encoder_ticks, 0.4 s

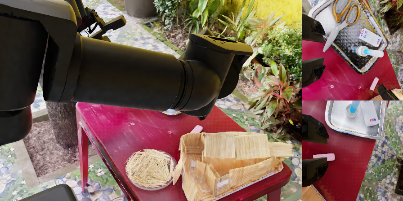R joints -74 -12 93 -66 -121 38 -44, 517 47 73, 30 19 -93, 35 -93 -7, 33. L joints 5 40 5 -120 5 69 -50, 404 324 89, 39 -36 -85, -56 -82 9, 37. Camera -25 -615 740, 40 70 -59, 86 -50 0
1204,1914,3104,1301,671,2486,1545,33,2104,2507,2103,684,2105,2829,1482,37

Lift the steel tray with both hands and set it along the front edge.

1240,1893,3094,1233,698,2397,1510,32,2022,2456,2126,760,2103,2904,1537,32
